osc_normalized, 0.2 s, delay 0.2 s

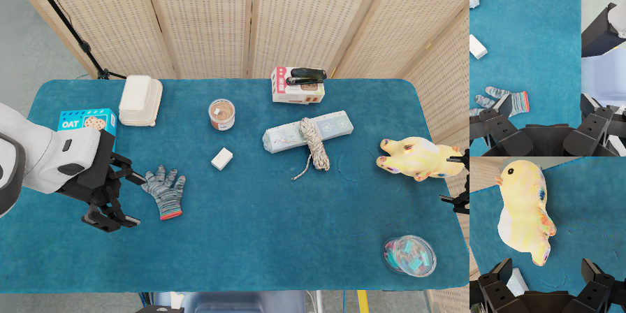R 489 -505 175, 40 9 -91, -92 10 -39, 85. L 364 214 252, -13 -49 -86, -96 -17 24, 85. Camera 281 9 759, 36 2 -93, 8 -100 0

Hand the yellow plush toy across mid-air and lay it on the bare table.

[0.075, -0.125, -0.069, 0.014, -0.050, -0.015, -1.00, 0.014, -0.012, -0.035, -0.067, 0.026, 0.028, -1.00]
